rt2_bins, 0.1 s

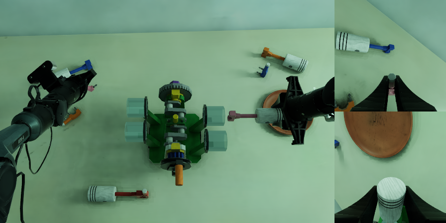R 361 -272 121, 25 26 -93, -97 1 -26, 40. L 483 261 107, 75 -6 -65, 34 -81 47, 10. Camera 18 12 855, 44 0 -90, -2 -100 -1

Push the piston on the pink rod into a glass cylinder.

0 128 128 128 128 128 128 255 129 125 126 137 124 118 255
